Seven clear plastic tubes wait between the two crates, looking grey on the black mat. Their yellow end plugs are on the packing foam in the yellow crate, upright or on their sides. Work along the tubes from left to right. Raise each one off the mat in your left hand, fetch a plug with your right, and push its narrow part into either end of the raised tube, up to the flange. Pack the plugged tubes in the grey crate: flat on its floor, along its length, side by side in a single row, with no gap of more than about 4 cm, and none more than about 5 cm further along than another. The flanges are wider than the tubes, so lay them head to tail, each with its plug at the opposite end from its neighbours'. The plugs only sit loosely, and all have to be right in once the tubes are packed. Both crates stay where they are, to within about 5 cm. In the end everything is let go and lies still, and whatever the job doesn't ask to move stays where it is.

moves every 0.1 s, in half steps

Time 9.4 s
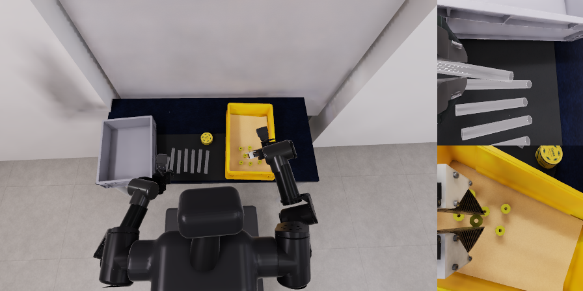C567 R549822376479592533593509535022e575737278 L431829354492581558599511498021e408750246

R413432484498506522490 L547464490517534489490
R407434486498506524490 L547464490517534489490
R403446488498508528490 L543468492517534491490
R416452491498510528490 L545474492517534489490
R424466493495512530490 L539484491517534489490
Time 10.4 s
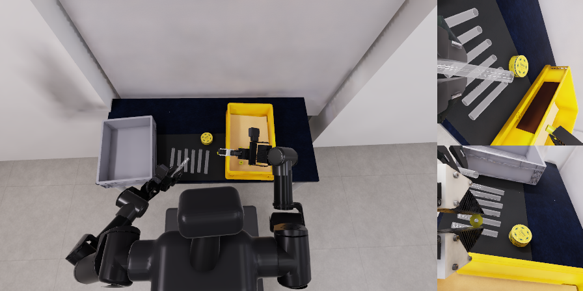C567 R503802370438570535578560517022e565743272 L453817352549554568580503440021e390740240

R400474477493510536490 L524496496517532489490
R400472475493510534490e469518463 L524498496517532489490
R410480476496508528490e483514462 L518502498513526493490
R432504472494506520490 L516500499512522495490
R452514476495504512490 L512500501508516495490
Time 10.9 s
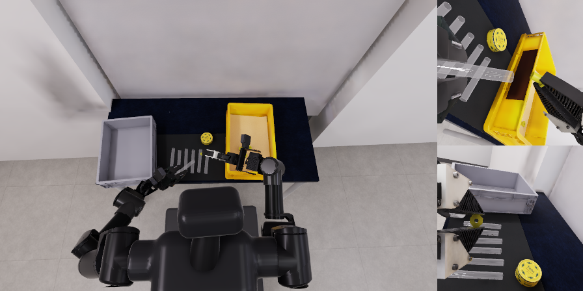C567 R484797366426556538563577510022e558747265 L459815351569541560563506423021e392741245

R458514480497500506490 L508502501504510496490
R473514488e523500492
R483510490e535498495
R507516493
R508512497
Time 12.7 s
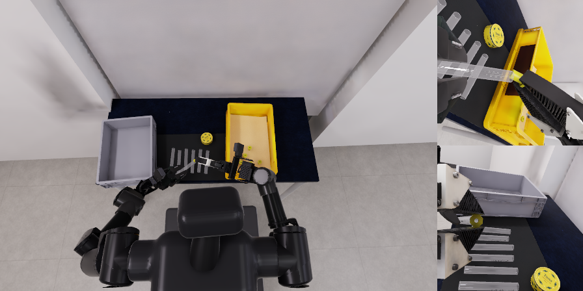C567 R475801359425554539561579509022e565747258 L460815351572539557560507420021e393742247

R499504488e537492495
R504508482
R501504488
R499506490498498498490
R497510492494494497490e520490524 L498500502
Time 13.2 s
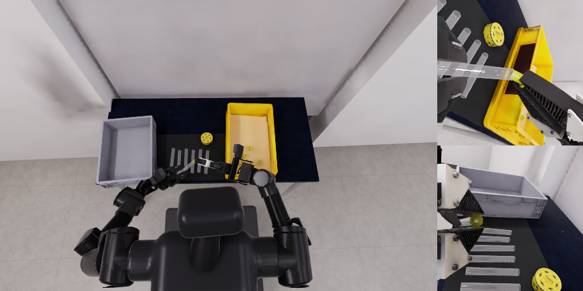C567 R474801357425553539561579509022e569746257 L460816351572539557560507420020e393742247

R495510492490488497490e524482550 L498500502
R497510494488482497490 L498496504
R496508496486478497490 L500496504
R494508497484476495490 L500496504
R496506498490484495490 L500494504
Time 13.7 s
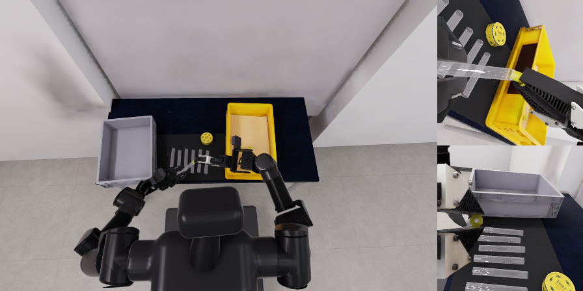C567 R473802357421558522561579509022e571741274 L460816350572540557560507420020e393742247

R496504498498494498490 L499494506
R499506494 L502496504
R499508492 L502498500
R499510490
R501510490
R501508490
R499508490
R499508492
R501508492
R501508492
R501506492
R501506492
R501506492
R499506492
R499506492
R501506492
R501506492
R504502496
R508498499 L500500500502502500490
R516488505
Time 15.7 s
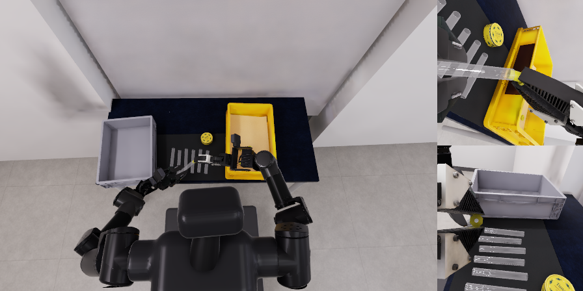C567 R473801358421558520560579509022e571740275 L460815351573539557559507420020e393742247

R523484514500502498490 L500502502502504502490
R522488526510514499490 L496506502
R519494534518524502490 L492510499501502506490
R516504525516524501490e518518435 L491520491499504506490
R514504521512522501490e516512449 L491522487497504506490
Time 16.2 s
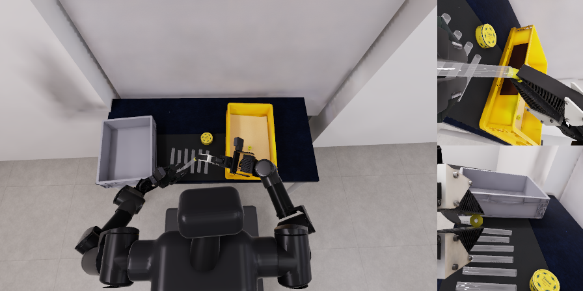C567 R475800361424555535561579509022e573743267 L461813353574537557558511419019e394742248

R515500517508512501490 L491522487497504506490
R513498513504506500490 L493522487497504506490
R513494517 L493522489497504506490
R511492517 L493520489497504506490
R507490517 L497514492
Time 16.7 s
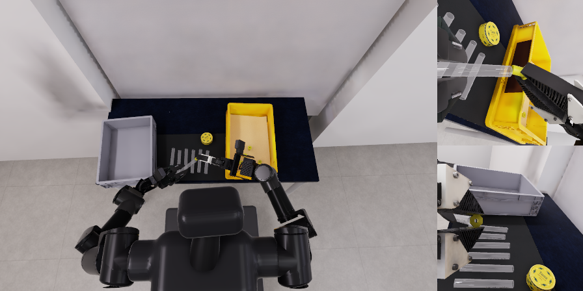C567 R477801362425555538562578508022e575743264 L460815352574539555555512418019e394742249

R503490512 L498508496
R501490510 L498506498
R501492506
R500494504
R500496502
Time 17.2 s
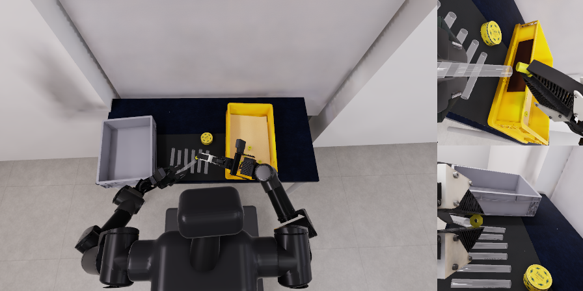C567 R477800363426554539561579508022e575743264 L460816351574540555555512417019e394742249

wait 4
R500506498499502506490
R500510496499506514490
R503524490497506512490
R499528484497504508490
R495520486
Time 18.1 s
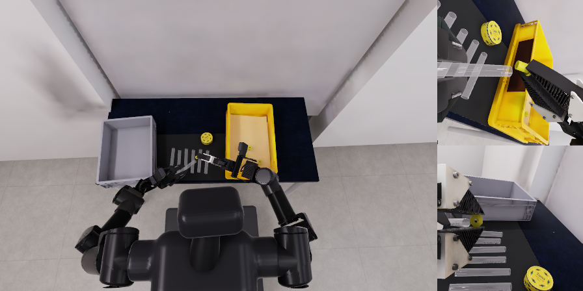C567 R477801364423547542555583507022e575744261 L460816351574540555555512417019e394742249

R489514485
R489510487
R491508487e506498501
R495508486e510498497
R501510484
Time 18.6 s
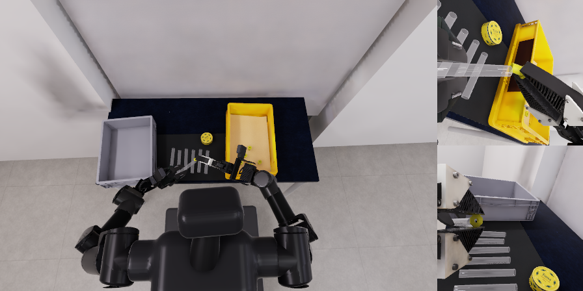C567 R475803361422547542554584506022e576744260 L460816351574540554555512417019e394742249

R499506484
R495504484
R495508486496496498490
R495510488494492499490
R491508491490486499490
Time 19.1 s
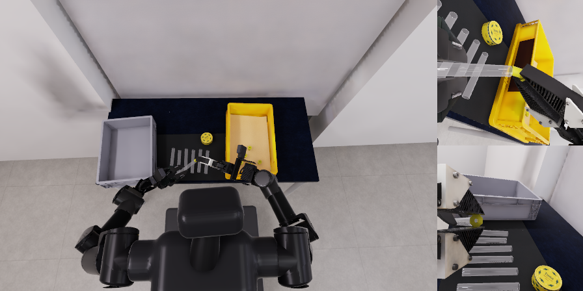C567 R476803360422548539554584506022e576743262 L460816351574540554555512417019e394742249

R489508493488482499490
R488504497488478497490 L502496500
R492504503486478497490
R492502503492486499490
R495500506
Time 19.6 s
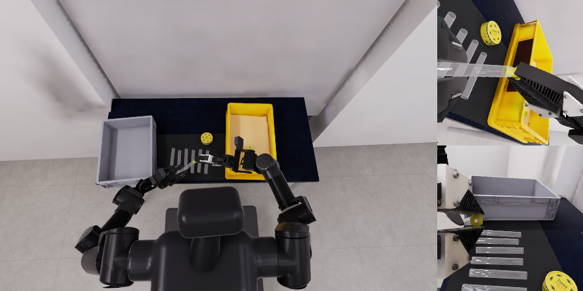C567 R474804360417551523554584506022e574738277 L460816351574539555555512417019e394742249

hold
R500504498
R500504498
R500504498
R500504498
R500502498
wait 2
R496504500494492497490
R492506503490484497490
R491500509492484499490 L498498504
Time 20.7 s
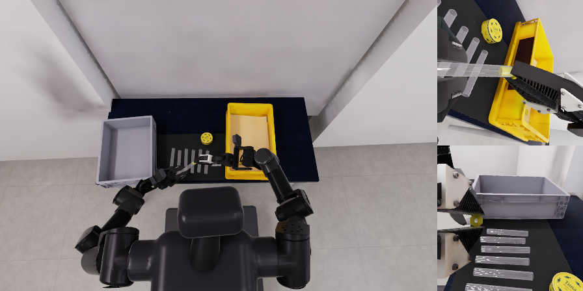C567 R473806358416553514554584506022e572735283 L460816350574540554554512417019e394742249

R493496511494488499490 L497496506
R489500507496494498490 L500498504
R486504503
R490502499
R496500500
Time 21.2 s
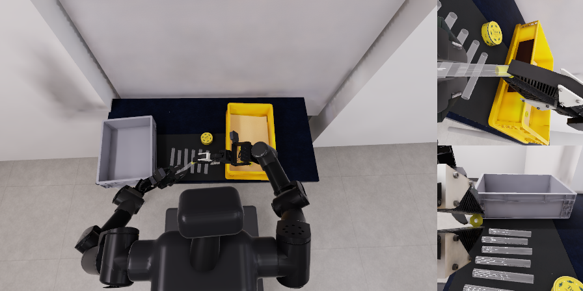C567 R471807359417554510555583506022e568732290 L460816351574540555555512417019e394742249

hold
hold
hold
R496498500
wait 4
R498498498500500502515
R498498498500500502515
R500500500500500500513
R502500502500500500507 L494502499
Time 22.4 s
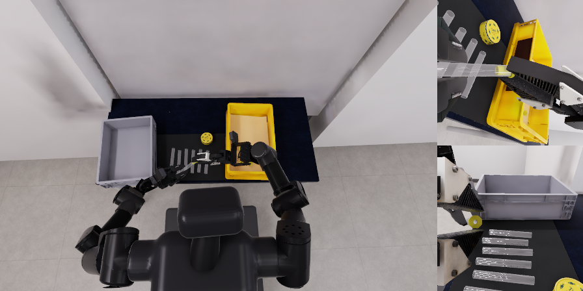C567 R470807359416554510555584506033e568732290 L461815351574539554554512417019e394742249

L494502499
L494502499
L496504500
L496504500
R504500500
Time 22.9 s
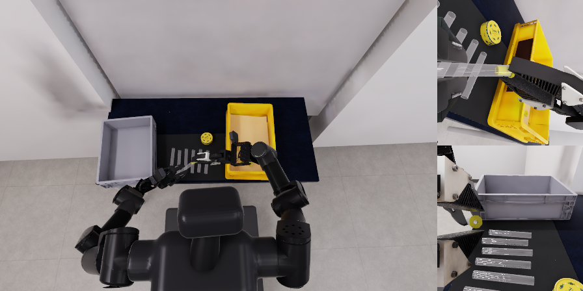C567 R470807359416554510554584506035e568732290 L460816351574539554554512417019e394742249

hold
R512494501 L498500500498498500490
R522486502 L496500502
R543482508502500496500 L486494505496490504490
R561484511505500492500 L475492508494482505490
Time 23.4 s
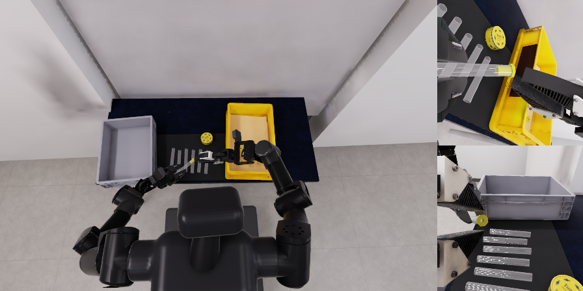C567 R476804360417555510556583507035e572731290 L457816352570542558559511420019e392741247

R584494521507500485500 L467484509491474509490
R600506527510498479500 L457482512487466511490
R609514536515496469500 L453474514487464513490
R613518542517494463500 L450474516487462515490
R605518539517494463500 L450472516487460515490
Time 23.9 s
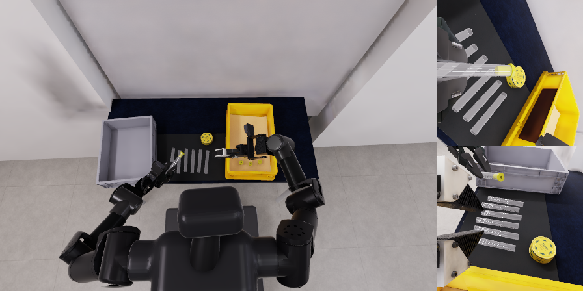C567 R501807366432572514573566517035e581726291 L443812357541558571582511444019e386736241

R601514539519494462500 L450472516487460513490
R595512534519492462500 L442476517487462513490
R592512532517492461500 L436478517487464513490
R590514532517494463500 L418480519489466511490
R586514531517494465500 L406482520491468511490
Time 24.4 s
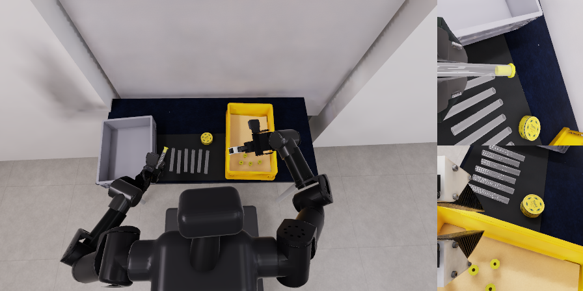C567 R525812375459588523589534530035e586722292 L424809360508570571595517473019e387738242

R586520529515494469500 L386490516491472511490
R582522531512496473500 L378494514491474509490
R582524529512496477500 L367498511491472511490e499500510
R578526529512496479500 L369498511491474509490e503502516
R572524524508496481500 L371500511491474509490
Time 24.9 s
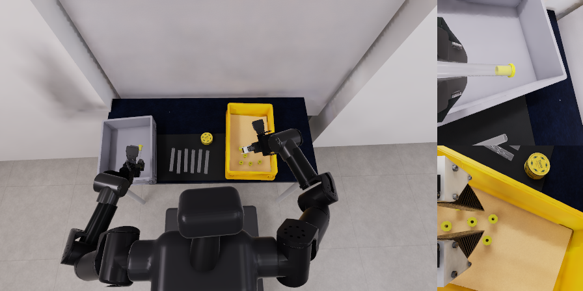C567 R545819382479592532593509537035e590719291 L392809362485576564597524494019e387737245

R561522519508498483500 L367498511491474509490
R543512518507500489500 L375506509491476507490
R527510508503498492500 L377514509493478507490
R514508501 L389538504493482507490
R504500502 L401556504495486506490
